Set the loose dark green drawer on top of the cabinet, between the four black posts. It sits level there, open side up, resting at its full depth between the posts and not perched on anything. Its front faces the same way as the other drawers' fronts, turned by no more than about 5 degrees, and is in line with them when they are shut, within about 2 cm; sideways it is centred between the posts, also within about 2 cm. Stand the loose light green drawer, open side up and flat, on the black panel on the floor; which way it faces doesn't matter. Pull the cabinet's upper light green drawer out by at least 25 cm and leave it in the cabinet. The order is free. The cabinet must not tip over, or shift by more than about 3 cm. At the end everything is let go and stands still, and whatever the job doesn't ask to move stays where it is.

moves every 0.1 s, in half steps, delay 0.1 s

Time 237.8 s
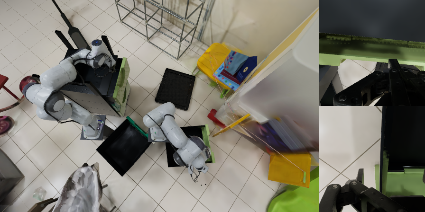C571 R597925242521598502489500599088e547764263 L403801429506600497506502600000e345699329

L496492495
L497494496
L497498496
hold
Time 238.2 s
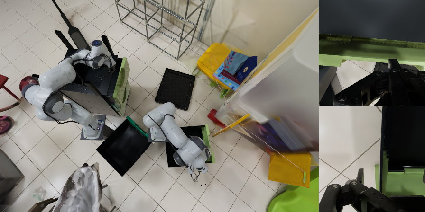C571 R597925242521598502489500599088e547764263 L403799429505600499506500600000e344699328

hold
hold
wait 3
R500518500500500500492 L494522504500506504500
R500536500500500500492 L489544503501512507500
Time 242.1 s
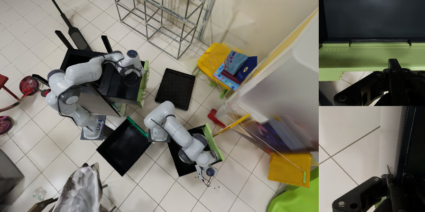C571 R620935237517598513465494593005e557778269 L454805418499600504514496599000e365702346

R525454531508460506495 L493448483491500500500
R516454542508456506495 L498468486489500499500
R510456546508460506495 L503482490490500497500
R506454546508468506495 L506494492490500497500
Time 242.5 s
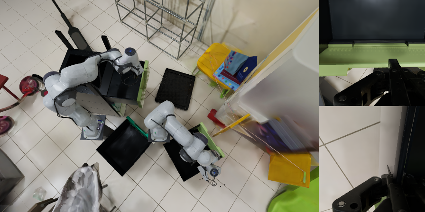C571 R622934241513598515447494584005e558778270 L452799417499600505514495599000e362701343

R504454536508480506495 L506498492489500499500
R500452534508484506495 L506500492489500499500
R498450535510484507495 L506500492489500499500
R495450536510486507495 L506500492490500497500
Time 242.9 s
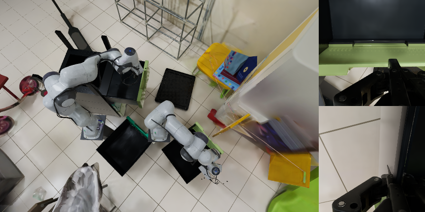C571 R624934243512598516438495579005e559778271 L452799417499600505514495599000e362700342

R492450532510490507495 L506500492490500497500
R493450528510494507495 L506500492490500497500
R492458525510496507495 L506500492490500497500
R490464524510498507495 L506500492490500497500
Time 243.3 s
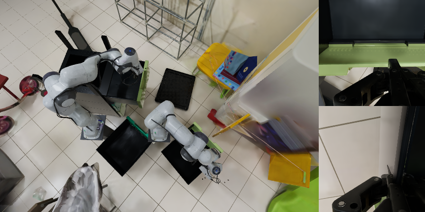C571 R624934244511598516435495576005e559778272 L452799417499600504514496599000e362700342

R490468524510498507495 L505500494489502499500
R491468522510500507495 L505498498494502499500
R491468522510500507495 L505498503
R493466523510500507495 L507500504
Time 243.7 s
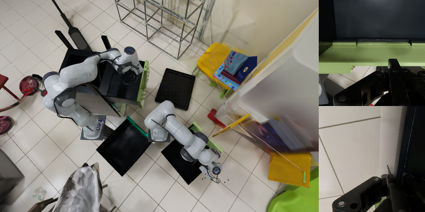C571 R624934244511598516435495576005e559778272 L452798416500600502513498599000e362700342

R493466523510500507495 L506502501
R493466523510500507495 L506502501
R493466521510500507495 L505502503
R493466521510500507495 L505502503
R494466520508500506495 L505502503
R496466516506500505495 L505502503
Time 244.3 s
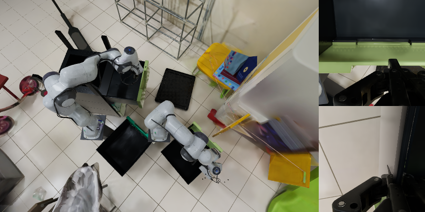C571 R623934245510598518435493575005e559778272 L452798416500600502513498599000e362700342

R496466516506500505495 L505502503
R496466516506500505495 L505502503
R496466516506500505495 L505502503
R496466516506500505495 L505504503
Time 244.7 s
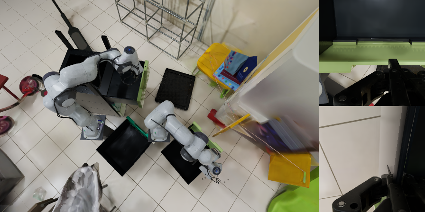C571 R623934245510598518435493575005e560778272 L453798416500600501514499599000e362701343

R496466516506500505495 L504504502
R494468515506500505495 L502504501
R494476512504502505495
R494486508
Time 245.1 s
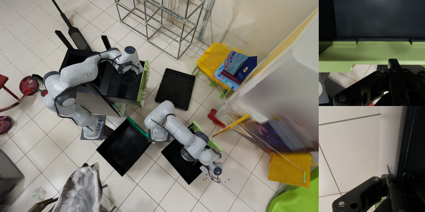C571 R624930246508598520434490574005e560775272 L453799416500600501514499599000e362701343

R495496506
R495502504
R496504503
R497504501
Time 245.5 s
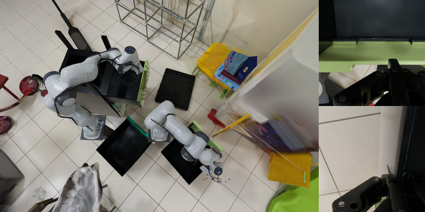C571 R623929247508598520434490574005e559774272 L453799416500600501514499599000e362701343

hold
hold
hold
hold
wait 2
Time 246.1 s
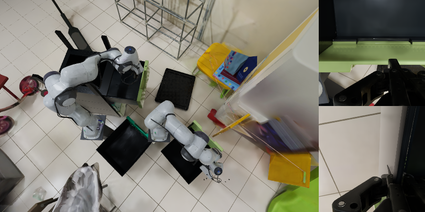C571 R623929247507598520435489575005e559774272 L453799416500600501514499599000e362701343

hold
hold
hold
R494500520500490500495 L497498471501498503500
R491500540498478499495 L492498442504496505500
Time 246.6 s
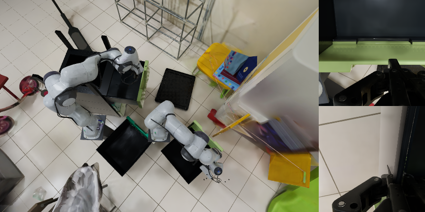C571 R623929247507598520435489575005e560774272 L453799416500600501514500599000e362701343

R489498548498474499495 L491496430505496503500
R487492561497464496495 L482494412509494505500
R487486565497460496495 L472492402512492504500
R486482567496458494495 L464490396513490505500
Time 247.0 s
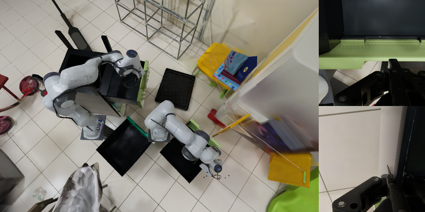C571 R621931255504597522427488567005e561773274 L455799406498600500514500599000e361700339

R487480574496456494495 L457490395515490506500
R488480579497456492495 L455492396515492506500
R489480582497456492495 L455494400515492506500
R495480588497458492495 L454498402516492504500
